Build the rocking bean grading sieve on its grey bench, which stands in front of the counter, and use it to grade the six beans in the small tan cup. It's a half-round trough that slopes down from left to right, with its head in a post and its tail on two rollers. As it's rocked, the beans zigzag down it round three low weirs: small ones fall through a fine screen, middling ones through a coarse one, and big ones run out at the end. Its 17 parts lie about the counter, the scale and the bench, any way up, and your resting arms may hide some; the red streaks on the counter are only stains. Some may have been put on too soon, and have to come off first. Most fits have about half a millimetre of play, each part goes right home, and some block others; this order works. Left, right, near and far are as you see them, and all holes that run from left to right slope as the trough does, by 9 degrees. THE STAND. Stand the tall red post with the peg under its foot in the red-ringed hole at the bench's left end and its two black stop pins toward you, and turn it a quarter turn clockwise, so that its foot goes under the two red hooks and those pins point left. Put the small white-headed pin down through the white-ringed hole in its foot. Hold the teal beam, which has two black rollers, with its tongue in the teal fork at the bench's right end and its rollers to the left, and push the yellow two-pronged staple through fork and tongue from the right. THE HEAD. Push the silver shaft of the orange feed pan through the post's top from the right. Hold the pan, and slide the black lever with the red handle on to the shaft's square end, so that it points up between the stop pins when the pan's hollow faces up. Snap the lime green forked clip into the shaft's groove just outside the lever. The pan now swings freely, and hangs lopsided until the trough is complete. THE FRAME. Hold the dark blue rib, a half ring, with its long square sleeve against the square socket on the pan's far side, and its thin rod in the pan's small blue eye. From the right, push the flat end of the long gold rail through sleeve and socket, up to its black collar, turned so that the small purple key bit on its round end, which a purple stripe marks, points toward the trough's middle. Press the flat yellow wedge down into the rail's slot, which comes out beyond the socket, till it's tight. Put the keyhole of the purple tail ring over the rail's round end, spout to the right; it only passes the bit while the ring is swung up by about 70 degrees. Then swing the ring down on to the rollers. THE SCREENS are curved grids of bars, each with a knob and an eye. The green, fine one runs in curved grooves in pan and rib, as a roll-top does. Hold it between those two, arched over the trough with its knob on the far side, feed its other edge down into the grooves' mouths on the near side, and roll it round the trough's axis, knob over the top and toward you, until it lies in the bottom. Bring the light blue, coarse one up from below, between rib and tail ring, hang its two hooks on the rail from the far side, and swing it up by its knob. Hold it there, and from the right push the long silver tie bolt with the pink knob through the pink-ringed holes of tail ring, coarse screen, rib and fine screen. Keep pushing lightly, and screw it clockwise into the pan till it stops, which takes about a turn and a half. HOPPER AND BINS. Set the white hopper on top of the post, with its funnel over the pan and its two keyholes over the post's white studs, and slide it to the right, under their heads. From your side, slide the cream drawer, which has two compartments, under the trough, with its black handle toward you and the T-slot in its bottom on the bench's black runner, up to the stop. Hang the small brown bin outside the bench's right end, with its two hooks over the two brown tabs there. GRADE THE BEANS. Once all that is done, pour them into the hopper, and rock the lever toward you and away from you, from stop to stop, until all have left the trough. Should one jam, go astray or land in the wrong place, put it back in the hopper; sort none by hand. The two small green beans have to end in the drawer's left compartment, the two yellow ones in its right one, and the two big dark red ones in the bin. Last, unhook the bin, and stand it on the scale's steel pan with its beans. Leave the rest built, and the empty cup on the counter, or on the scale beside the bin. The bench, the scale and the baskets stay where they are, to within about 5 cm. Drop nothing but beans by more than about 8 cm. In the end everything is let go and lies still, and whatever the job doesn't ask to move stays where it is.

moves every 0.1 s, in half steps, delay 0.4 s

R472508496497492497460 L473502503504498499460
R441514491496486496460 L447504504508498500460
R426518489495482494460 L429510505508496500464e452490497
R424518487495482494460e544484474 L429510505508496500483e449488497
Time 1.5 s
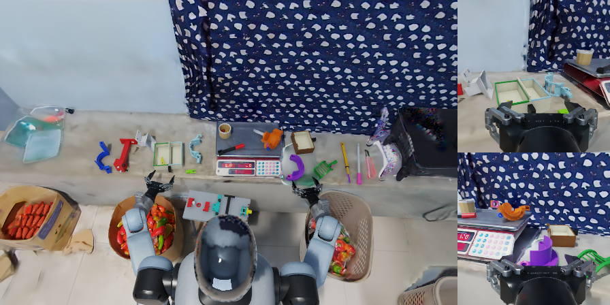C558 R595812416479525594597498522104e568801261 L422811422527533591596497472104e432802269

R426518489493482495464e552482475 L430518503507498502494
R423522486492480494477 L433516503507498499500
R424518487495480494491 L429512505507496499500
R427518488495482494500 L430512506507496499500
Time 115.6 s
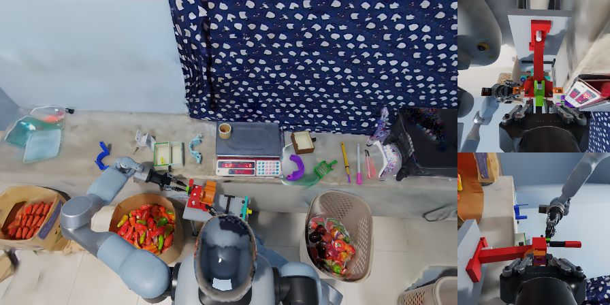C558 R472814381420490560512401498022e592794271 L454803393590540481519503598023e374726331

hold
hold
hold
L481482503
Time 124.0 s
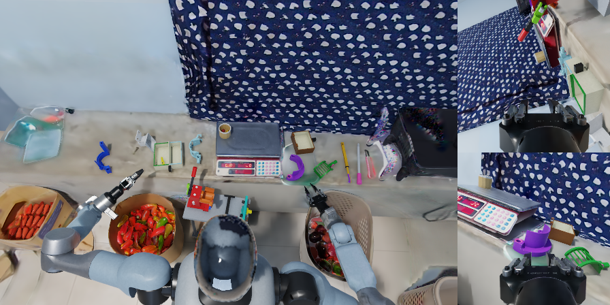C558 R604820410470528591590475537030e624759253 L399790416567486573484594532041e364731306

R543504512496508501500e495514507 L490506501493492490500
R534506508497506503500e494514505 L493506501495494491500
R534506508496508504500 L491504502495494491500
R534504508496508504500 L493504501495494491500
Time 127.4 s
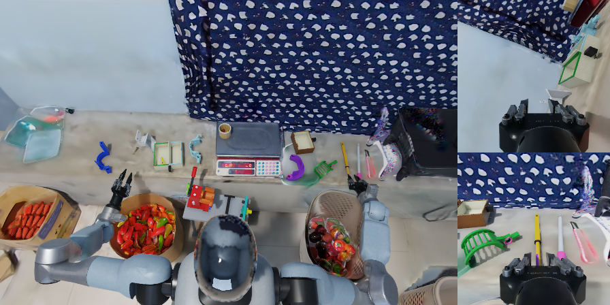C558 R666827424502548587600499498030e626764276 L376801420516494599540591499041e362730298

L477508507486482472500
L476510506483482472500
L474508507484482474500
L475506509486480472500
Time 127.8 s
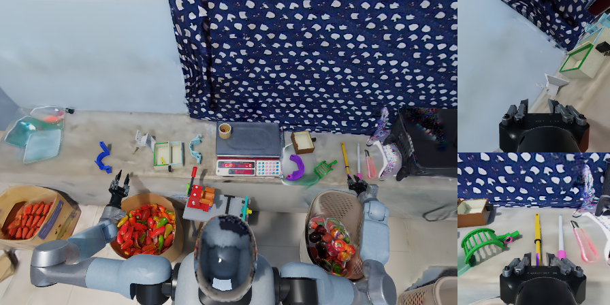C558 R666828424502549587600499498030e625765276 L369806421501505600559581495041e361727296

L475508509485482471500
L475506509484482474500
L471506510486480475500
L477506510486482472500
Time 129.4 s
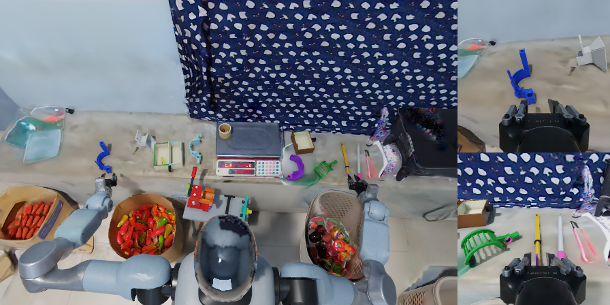C558 R666827424502548587600499498030e625765276 L347819422475561575597517519041e360721292

L487504504493492490500
L485500508493492490500
L484498509495492488500
L487502506495492488500
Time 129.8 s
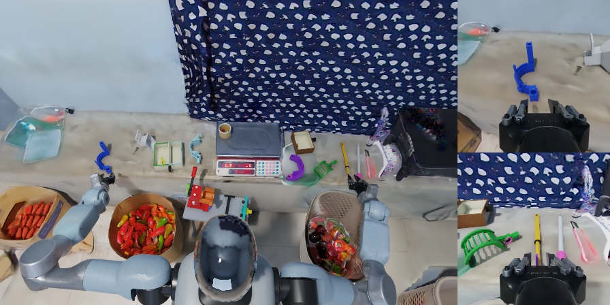C558 R666827424502548587600499498030e625765276 L344821423476567570596509525041e360721293

L490498507499496496500
L497496505
hold
hold
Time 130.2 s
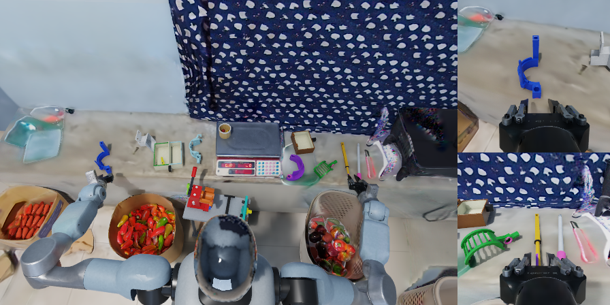C558 R666827424502548587600499498030e625765276 L342822423478573565595502530041e360722294

hold
R502512517 L496514520
R502522533 L494528532
R503526530 L494530529
R504522523 L489524521
R505518520 L488520516
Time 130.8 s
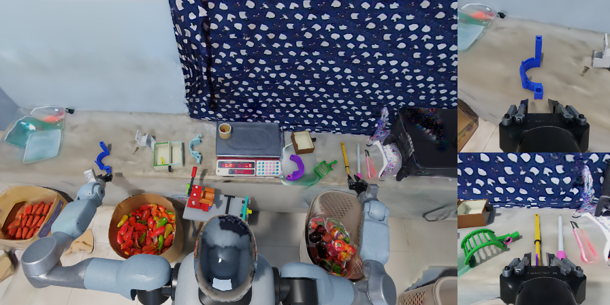C558 R666827425502548587600499498030e625765277 L341822424478573564595501531041e361723296

R502516520 L491518514
R501510510 L493512507
R501508507 L496510504
R502510509 L495512507
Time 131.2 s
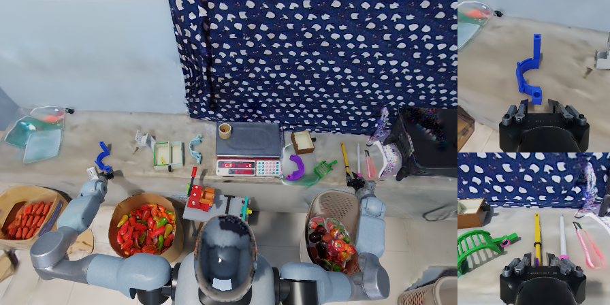C558 R667831431502548588600499498030e623768284 L341828430479573565595501531041e362728301

R501512510 L497514508
R502512509 L495514507
R501512510 L493514507
R500508506 L496510504
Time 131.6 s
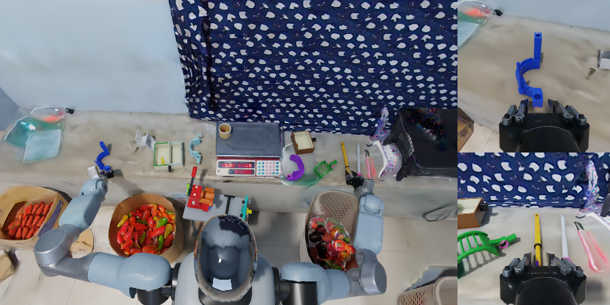C558 R667833433502548588600499498030e622769287 L340829432478573565595501531041e363729304

R500506500 L496506501
R501504499 L496502498
R499504499500500500469 L499502499500502500460
R499502499500500500469 L499502499500502500460
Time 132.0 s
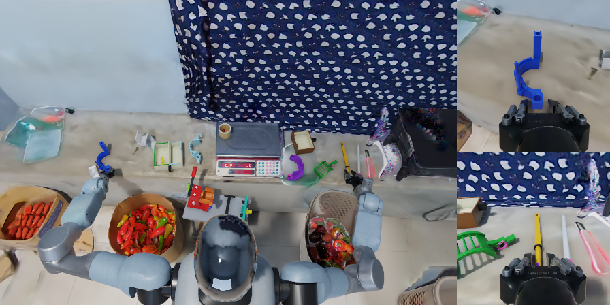C558 R667834436502548588600499498030e621769290 L340831434478573565595501531041e364731306

R499504499500500500481 L496502496500500500470
R499502499500500500489 L497502497500500500479
R499502499499500501489 L497502497500500500479
R499502499499500501489 L500502497500500500479
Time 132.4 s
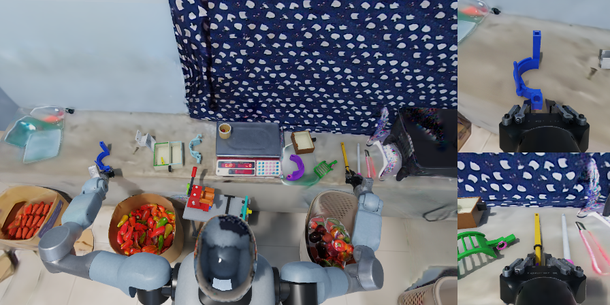C558 R667834436502548588600499498015e621769291 L340832434479573565595501530026e364731306

R501502499
hold
hold
hold
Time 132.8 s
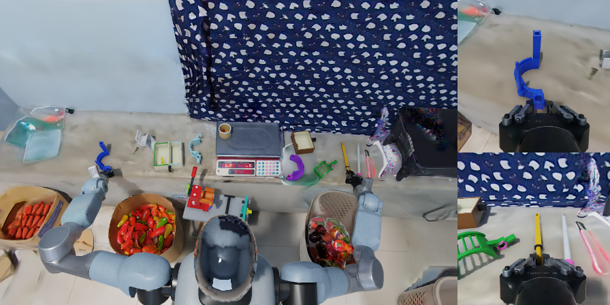C558 R667834436502548588600500498011e621769290 L339832434479573565595501530022e364731306

hold
R497470497 L503470497
R495438497 L504438496
R470424487506486500490 L530414497504506496490
R442428477511474503490 L558412496508510491490
R439458468508474503490 L570434488506512489490
R441472473507476502490 L571448490505514490490
R441476473507476502490 L570454488505514490490
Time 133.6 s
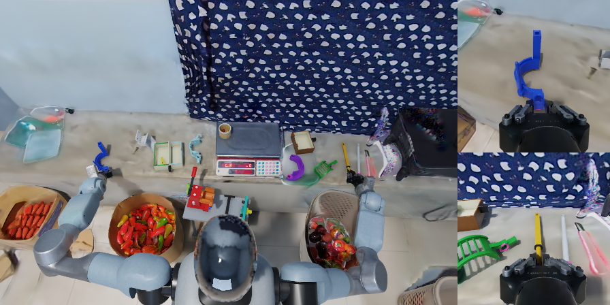C558 R665829434500550587600501499011e623767287 L340826431479574564595501530022e362728302

R443476473508476503490 L567452488505512490490
R446476473507476505490 L566452487505512490490
R446476473505476503490 L569452490505512490490
R446476473507476502490e500496482 L567452488505512490490
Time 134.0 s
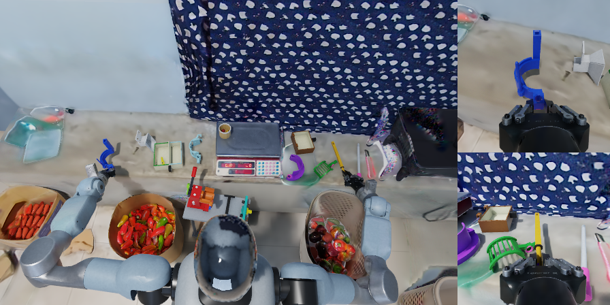C558 R652822428483545587598503518011e627762279 L352815427489574566597494522022e360722294

R443478473508476503490e498502483 L567452488506512489490
R445482474508478503490 L566452487506512492490
R443484476507478502490 L566454487506512492490
R443484476507476502490 L569452487505512490490
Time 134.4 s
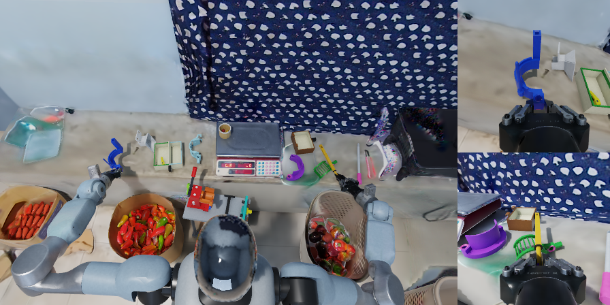C558 R638818421464542583593505538011e628759274 L367808423501574568598486513022e360717287

R442486477507476502490 L566454487505512490490
R468494488504486502490 L540464497506508495490
R465498488504486502490 L540466494503506495490
R453496483506480500490 L553460490503508492490
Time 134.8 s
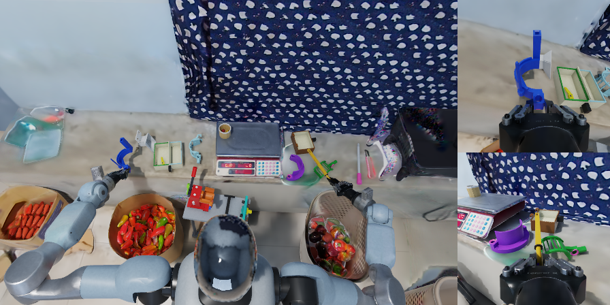C558 R627817415451538579586505551011e628759272 L378802419510572569598481506022e360714283

R440498478506476500490 L567452488506512492490e502476485
R441500483507476502490 L566452484506512492490e502474485
R440504484507476502490 L565458482505512490490
R441508483506476500490 L566458484505512490490
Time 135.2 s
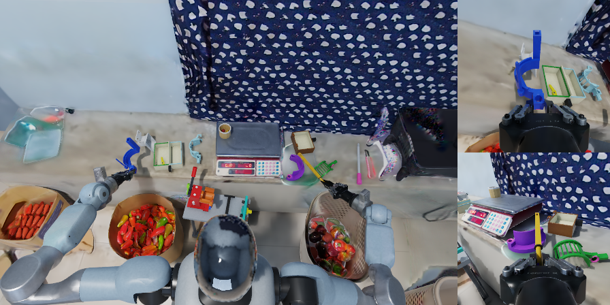C558 R618817411440535572578505562011e628759272 L388797415517571568597476501022e360712279

R441508485506476500490 L565456482505512490490
R440510487506476500490e486524523 L566452484505512490490
R440512487506476500490 L565454485505512490490
R441514488507476502490 L566454484506512492490
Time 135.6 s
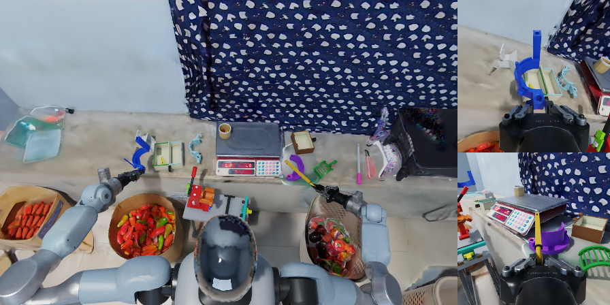C558 R604818406428533561566504575011e627762275 L400790411527568568595469493022e361708276

R441518488507476499490 L565454482506512492490
R440520490507478499490 L568454482505512490490
R440518490506478500490 L568460482502510490490
R438520488506476500490e492506536 L570464483501510489490
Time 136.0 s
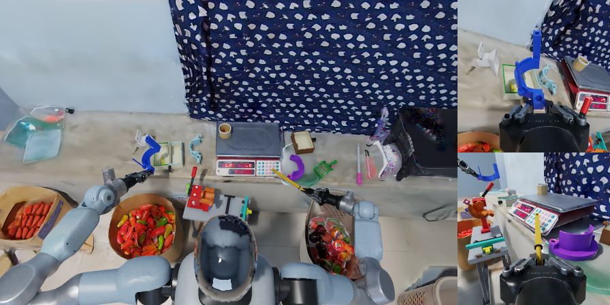C558 R591822401418532548551502586011e625766279 L413783407537565566592463485022e361706273

R440518490507476499490e494502538 L570466483501508489490e501490504
R441520488504476499490 L570472483498506489490e500492508
R438522488504476499490 L572482478496506490490
R437520489506476500490 L575484479495506488490
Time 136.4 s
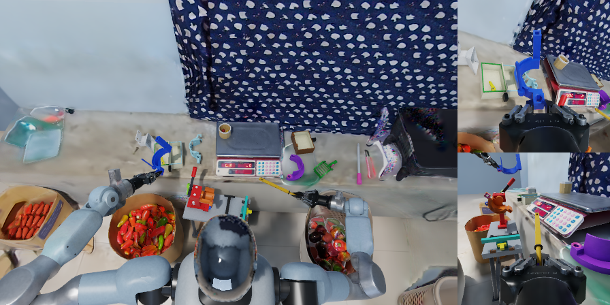C558 R578828397411531534535499594011e621770285 L427777402547562563587457478022e361705272

R465508497506486500490e500492527 L578488479494504487490
R491498505e515478514 L575494481492502485490
R508496503 L575494481492500485490
R501494504 L573500480489500488490
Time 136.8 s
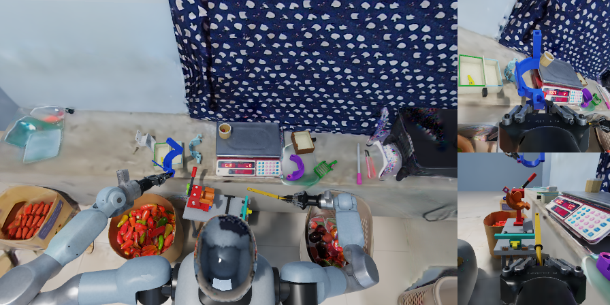C558 R565833393407531518517496598011e619772292 L440774398554560559583449477022e361705273

R500494506 L576504477488500487490
R500494506e511482506 L573506480488498487490
R500494506e515478508 L572512478485498486490
L573514480484496485490
